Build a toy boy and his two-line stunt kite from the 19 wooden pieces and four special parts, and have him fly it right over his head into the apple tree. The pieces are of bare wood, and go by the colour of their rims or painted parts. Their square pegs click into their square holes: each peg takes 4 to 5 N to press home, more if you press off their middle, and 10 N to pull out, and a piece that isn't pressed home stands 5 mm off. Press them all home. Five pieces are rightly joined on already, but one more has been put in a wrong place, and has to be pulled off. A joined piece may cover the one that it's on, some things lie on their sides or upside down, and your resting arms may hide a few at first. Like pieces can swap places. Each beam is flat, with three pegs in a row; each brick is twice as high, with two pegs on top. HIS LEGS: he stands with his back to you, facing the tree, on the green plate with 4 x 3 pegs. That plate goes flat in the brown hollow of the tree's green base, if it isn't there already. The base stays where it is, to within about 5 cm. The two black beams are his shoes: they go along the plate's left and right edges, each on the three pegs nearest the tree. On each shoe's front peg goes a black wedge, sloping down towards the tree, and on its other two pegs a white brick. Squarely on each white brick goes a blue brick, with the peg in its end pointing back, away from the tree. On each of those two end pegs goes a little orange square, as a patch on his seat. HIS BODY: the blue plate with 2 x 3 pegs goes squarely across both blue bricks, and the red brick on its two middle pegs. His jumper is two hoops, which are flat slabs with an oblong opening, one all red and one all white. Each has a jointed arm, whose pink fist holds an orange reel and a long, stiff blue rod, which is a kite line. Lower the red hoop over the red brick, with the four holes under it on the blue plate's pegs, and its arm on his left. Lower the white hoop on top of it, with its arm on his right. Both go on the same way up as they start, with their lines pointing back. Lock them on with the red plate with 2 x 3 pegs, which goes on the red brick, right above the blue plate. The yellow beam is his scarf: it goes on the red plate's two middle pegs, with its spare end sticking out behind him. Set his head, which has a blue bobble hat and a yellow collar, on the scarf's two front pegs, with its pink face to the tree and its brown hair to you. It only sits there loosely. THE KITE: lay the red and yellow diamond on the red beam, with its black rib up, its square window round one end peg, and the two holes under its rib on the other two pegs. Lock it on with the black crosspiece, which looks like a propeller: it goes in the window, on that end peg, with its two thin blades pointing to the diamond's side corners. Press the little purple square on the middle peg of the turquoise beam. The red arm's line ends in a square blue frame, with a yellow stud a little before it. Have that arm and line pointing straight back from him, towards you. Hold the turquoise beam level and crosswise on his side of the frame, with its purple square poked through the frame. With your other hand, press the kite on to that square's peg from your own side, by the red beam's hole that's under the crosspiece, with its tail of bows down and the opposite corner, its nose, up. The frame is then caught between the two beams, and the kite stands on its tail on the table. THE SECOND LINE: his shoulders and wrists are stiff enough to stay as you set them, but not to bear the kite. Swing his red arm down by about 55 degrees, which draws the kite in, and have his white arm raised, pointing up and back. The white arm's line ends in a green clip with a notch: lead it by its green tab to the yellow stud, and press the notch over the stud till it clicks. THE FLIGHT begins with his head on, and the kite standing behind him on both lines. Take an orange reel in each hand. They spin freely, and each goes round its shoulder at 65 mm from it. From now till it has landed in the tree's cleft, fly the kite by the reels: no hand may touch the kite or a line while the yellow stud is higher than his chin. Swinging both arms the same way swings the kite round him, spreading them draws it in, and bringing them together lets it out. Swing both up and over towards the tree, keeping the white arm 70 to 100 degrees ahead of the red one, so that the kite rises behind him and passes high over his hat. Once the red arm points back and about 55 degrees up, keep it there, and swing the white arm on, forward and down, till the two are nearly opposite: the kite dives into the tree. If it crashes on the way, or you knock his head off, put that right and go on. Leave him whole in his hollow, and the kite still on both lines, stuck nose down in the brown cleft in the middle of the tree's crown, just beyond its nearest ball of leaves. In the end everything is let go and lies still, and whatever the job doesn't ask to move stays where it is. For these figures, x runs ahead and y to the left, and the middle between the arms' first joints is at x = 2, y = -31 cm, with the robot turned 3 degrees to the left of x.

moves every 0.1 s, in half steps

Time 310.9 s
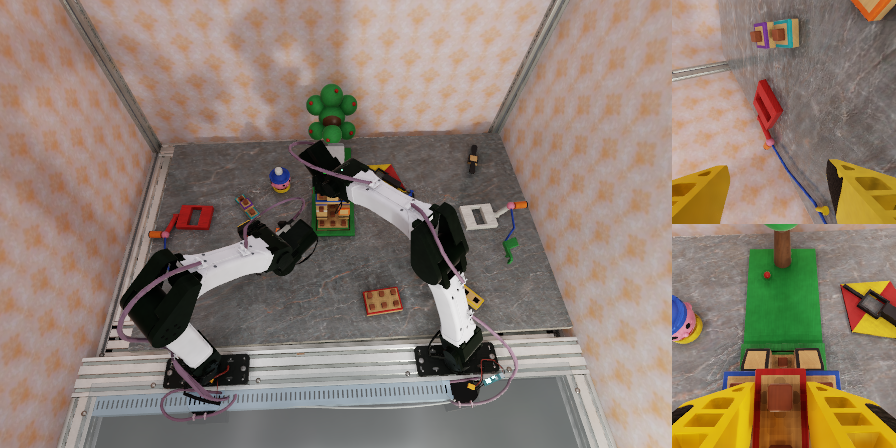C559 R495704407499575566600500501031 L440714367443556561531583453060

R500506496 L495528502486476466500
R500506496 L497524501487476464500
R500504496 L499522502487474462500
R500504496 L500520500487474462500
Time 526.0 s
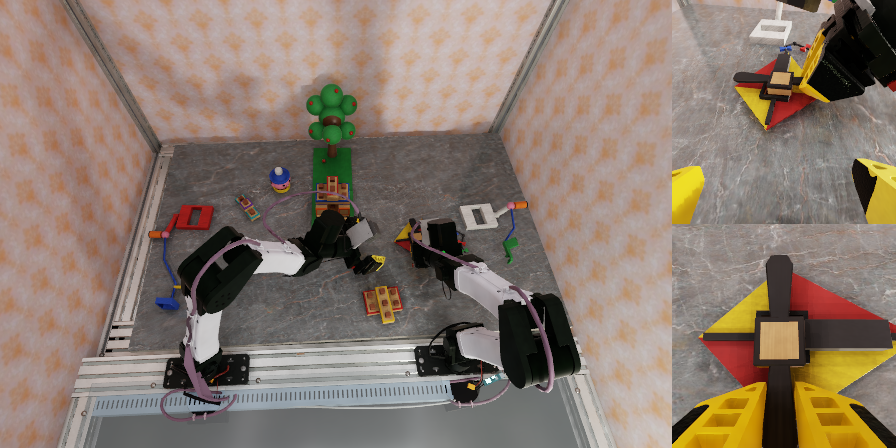C559 R556731370490577563599500516018 L526722367585544529532501405092

R499492511
R499494511
R497492510
R496492512
R499492511
R499492511
R499492511
R497492510
R497492510
R497494510
R497494510
R497494510
R498494508
R498496508
R498496508
R498496508
R498496508
R496496507
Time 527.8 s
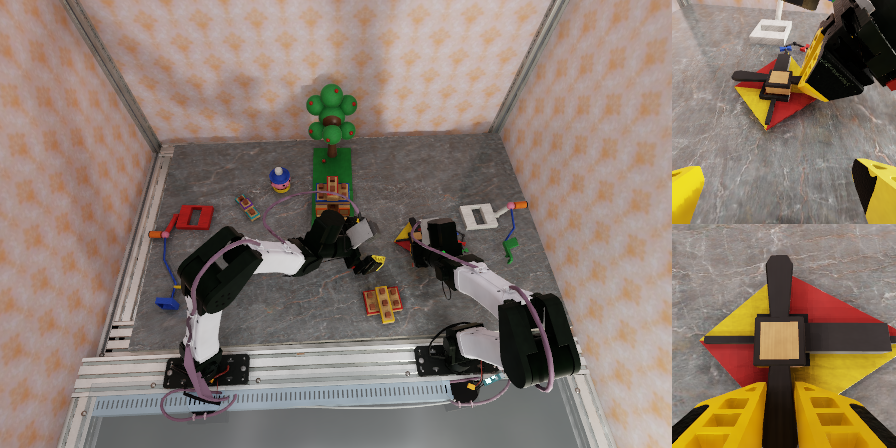C559 R556731370490577563599500516018 L526722367585544529532501405092

R496496507
R496496507
R497496505
R497496505
R499498506
R501500507
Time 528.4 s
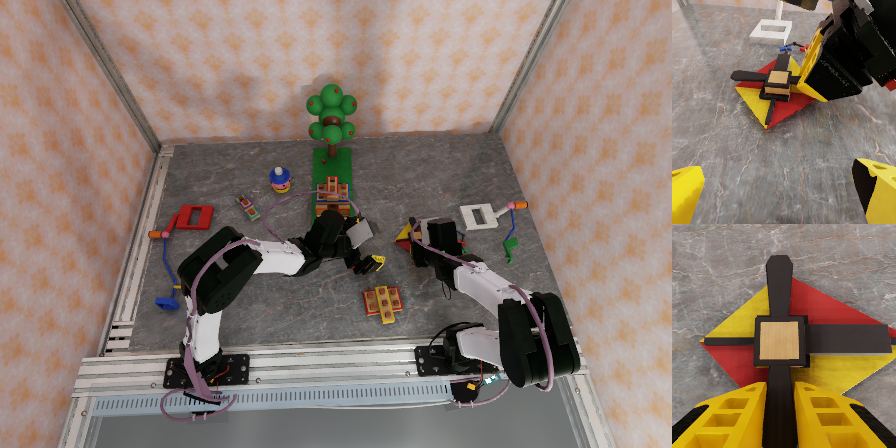C559 R556731370490577563599500516018 L526722367585544529532501405092

R499500506
R497500505
R498500504
R498500504
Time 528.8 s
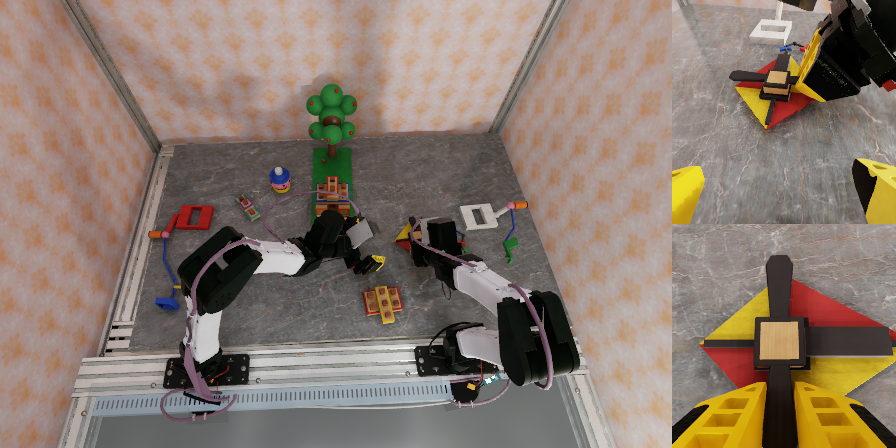C559 R556731371490576564599500516018 L526722367585544529532501405092

hold
hold
hold
hold
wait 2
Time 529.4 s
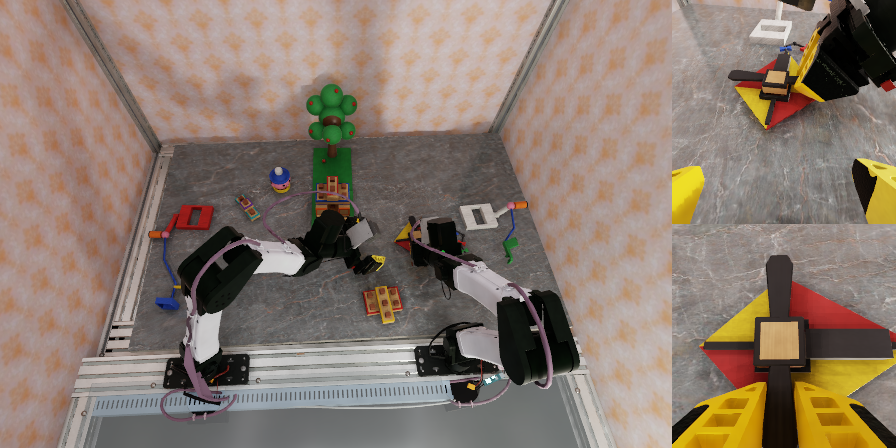C559 R556731371490576564599500516018 L526722367585544529532501405092

hold
R502504501
R502508501
R502510501
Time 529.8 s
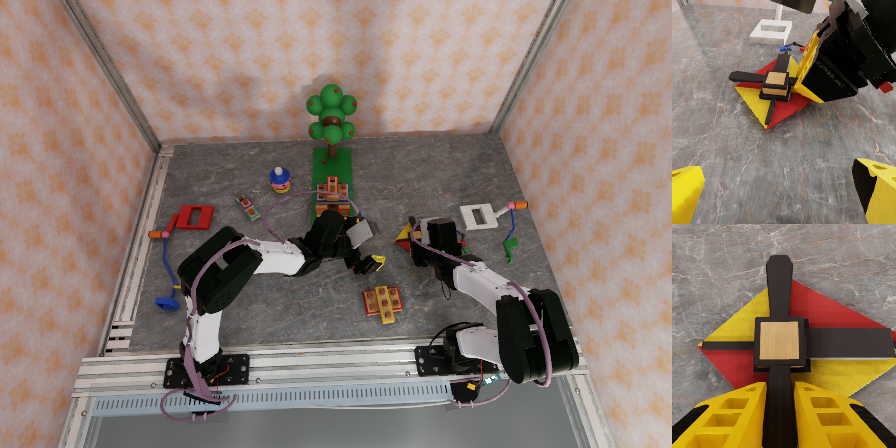C559 R556732371490576564599500515018 L526722367585544529532501405092

R500510500503500499490
R501508498
hold
hold
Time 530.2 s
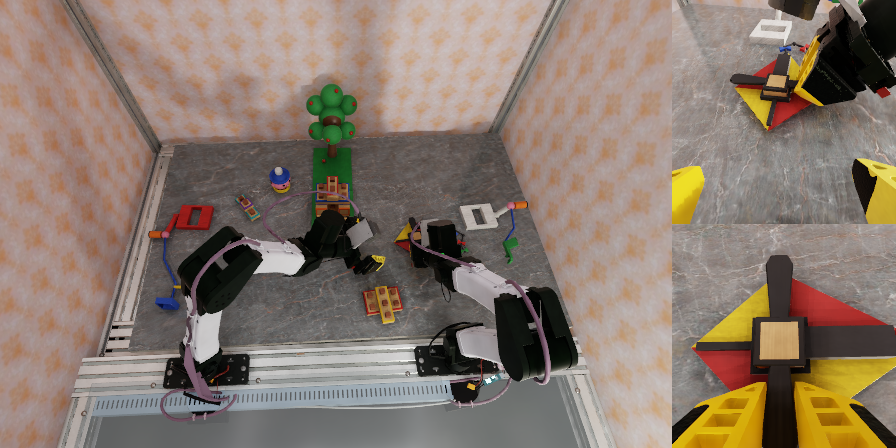C559 R556733371490575565599500515018 L526722367585544529532501405092

hold
hold
R500504500
R498510499500496500490
R500522487492496498490
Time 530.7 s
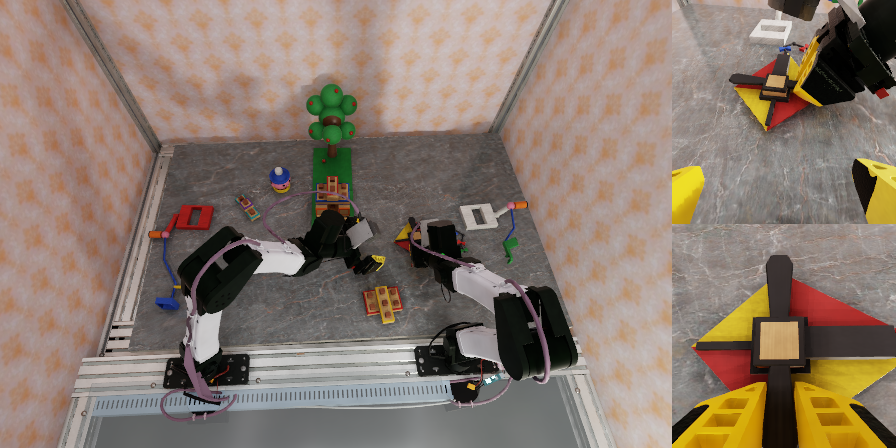C559 R556733371489575566599500516018 L526722367585544529532501405092

R504536473484496496490
R507548459476498495490
R512558445470498494490
R513568433463498493490
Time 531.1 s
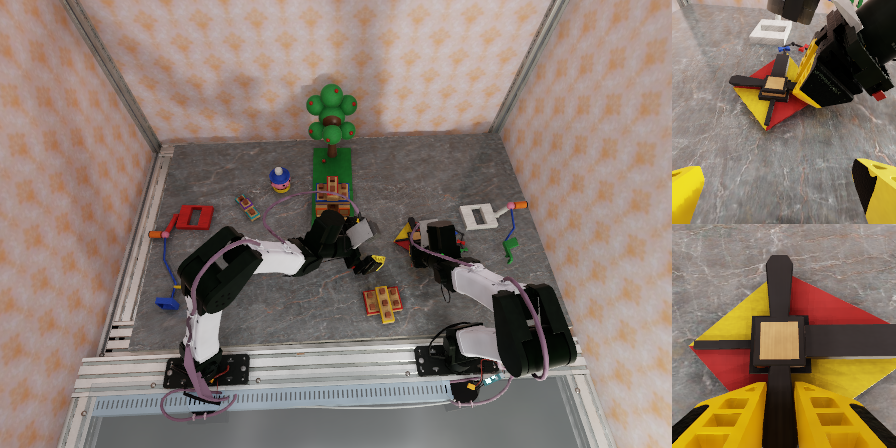C559 R556734371489575565599500516018 L526722367585544529532501405092

R515576420457498492490
R515576420457498492490
R515570425459498493490
R510552445470498494490
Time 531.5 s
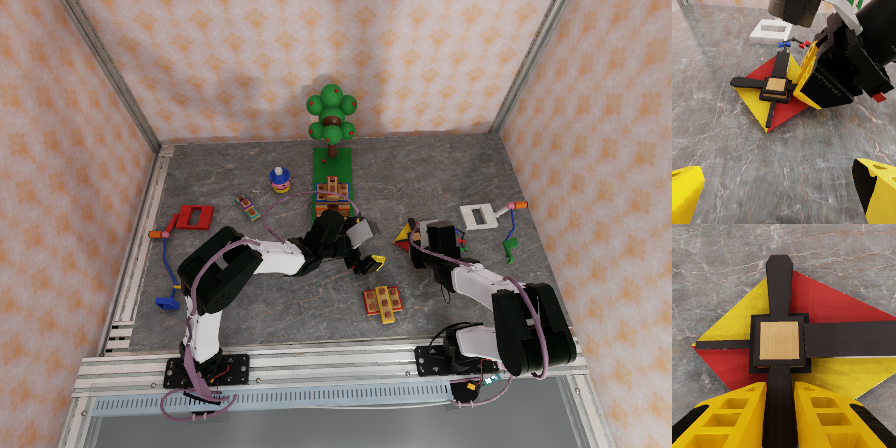C559 R556735371489575565599500516018 L526722367585544529532501405092

R506534465479498496490
R504520478487498498490
R502510487494498499490
R502510487494498499490
R503510486492498498490
R503510486492498498490
R503510486492498498490
R503510486492498498490
R503510486492498498490
R503510486492498498490
R502510487494498499490
